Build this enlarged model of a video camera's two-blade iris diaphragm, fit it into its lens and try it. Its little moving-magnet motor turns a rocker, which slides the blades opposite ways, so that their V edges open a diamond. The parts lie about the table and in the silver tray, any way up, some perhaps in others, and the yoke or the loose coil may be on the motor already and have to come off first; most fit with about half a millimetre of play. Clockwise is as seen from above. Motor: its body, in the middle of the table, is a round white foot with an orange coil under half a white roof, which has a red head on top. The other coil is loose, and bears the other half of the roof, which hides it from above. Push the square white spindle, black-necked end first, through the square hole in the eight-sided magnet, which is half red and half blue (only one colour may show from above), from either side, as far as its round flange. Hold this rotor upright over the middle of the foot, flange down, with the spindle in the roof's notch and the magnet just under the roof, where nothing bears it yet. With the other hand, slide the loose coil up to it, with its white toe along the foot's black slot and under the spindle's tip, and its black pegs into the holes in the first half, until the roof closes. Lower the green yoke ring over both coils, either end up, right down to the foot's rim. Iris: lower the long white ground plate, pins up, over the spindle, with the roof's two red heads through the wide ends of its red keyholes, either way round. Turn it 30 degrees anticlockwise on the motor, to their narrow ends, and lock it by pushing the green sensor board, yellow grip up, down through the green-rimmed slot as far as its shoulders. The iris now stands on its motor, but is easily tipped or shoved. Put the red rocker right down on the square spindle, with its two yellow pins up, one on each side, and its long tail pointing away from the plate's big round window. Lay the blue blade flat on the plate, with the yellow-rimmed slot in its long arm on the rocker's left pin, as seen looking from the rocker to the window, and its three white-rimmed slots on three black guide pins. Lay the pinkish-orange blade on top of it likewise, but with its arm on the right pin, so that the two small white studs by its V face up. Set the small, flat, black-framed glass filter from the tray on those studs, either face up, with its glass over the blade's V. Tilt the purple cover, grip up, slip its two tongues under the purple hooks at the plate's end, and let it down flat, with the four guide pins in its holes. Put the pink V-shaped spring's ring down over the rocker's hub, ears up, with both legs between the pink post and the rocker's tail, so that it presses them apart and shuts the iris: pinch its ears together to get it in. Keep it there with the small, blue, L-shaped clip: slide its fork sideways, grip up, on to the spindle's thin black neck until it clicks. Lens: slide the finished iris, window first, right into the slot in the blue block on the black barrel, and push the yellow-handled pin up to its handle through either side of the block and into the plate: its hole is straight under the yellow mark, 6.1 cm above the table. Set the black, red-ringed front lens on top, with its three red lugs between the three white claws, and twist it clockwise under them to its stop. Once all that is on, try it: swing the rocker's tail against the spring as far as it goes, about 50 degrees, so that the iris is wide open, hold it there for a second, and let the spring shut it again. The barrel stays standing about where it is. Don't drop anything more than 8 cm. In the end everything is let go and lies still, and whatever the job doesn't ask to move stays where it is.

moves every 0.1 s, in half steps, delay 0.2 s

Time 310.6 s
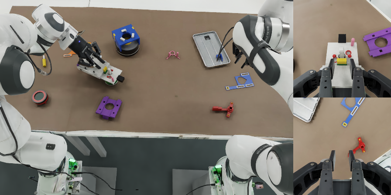C564 R603701386500600501569500428030e595622266 L450732404567568470457503410034e404623322

L578464485
L591474480497498503500
L596482480
L574492489499494499500
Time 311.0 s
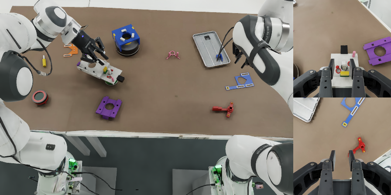C564 R603701386500600501569500428030e595622266 L457724403566569469455502411034e405621318

L574498489501492499500
L576500489501492499500
L589500485501492499500
L575500487500492500500
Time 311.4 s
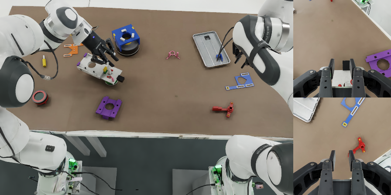C564 R603701386500600501569500428030e595622266 L469722399566568468455502411034e407621315

L578500487500492500500
L581502487500492500500
L589502485500492497500
L574502489500492500500
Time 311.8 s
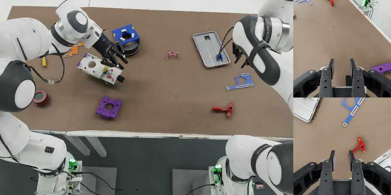C564 R603701386500600501569500428030e595622266 L481721396566568468455502411034e409621314

L578506487500492500500
L582506489500492500500
L593508486500492497500
L576508492499492499500
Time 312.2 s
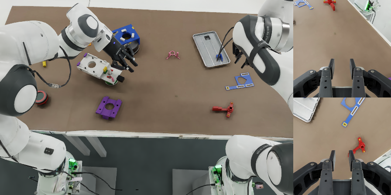C564 R603701386500600501569500428030e595622266 L492721392567568469455502410034e411621313

L579512492499494499500
L583516493499494499500
L596518492497494497500
L583518496497494497500
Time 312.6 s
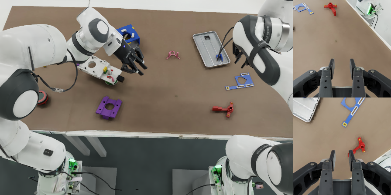C564 R603701386500600501569500428030e595622266 L503721388567567469456503410034e412621312

L589518496497494497500
L595516499497492497500
L606516499497492497500
L591514503497494497500
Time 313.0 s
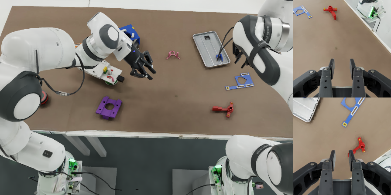C564 R603701386500600501569500428030e595622266 L513723384567567470456503410034e415621313

L595514502496494496500
L599516503497494494500
L609518499497494494500
L595516502496494496500
